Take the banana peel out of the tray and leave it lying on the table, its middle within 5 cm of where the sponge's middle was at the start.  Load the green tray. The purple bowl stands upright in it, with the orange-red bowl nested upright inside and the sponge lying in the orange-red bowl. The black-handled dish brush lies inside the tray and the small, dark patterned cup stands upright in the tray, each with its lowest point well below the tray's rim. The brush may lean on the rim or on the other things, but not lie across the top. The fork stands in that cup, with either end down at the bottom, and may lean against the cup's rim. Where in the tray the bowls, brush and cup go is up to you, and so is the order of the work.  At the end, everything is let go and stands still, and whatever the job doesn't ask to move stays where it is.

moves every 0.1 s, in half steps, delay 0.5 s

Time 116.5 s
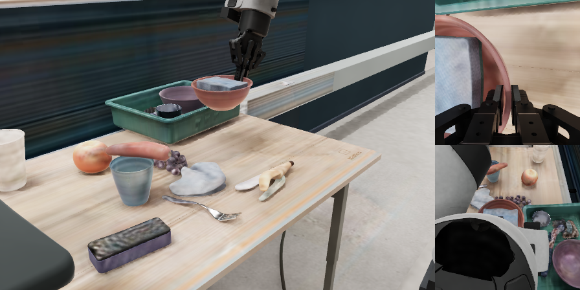C523 R516563496475593473565537567008e590457420

R500496503
R501498504
R501498504
hold
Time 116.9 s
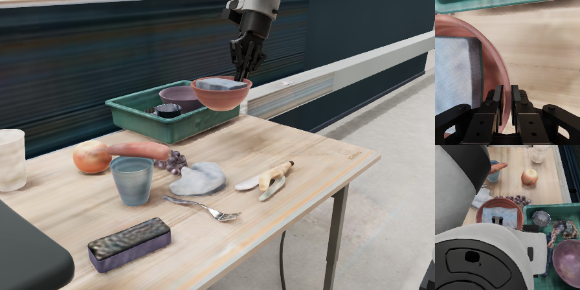C523 R515563495474592471565539565008e591457421

hold
hold
hold
R491502520500514500492
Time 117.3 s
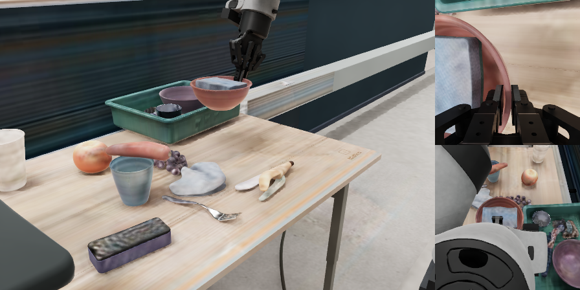C523 R515563495473592471564540566008e591457421

R482502539500528500492
R472502560500546500492
R464504574501556499492
R457506579501560499492
R452506580500560497492
R449504580500560497492
R451502581500560497492
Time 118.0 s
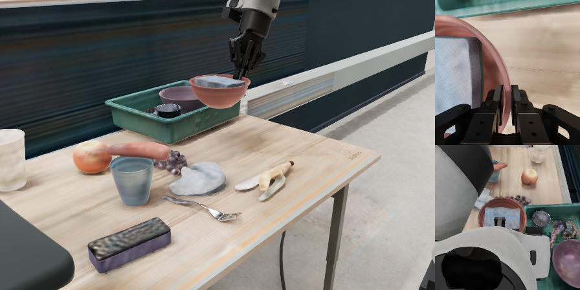C523 R515562498471591472567541562008e591458422

R451502584501562499492
R454500584501562499492
R454500584501562499492
R454500584501562499492
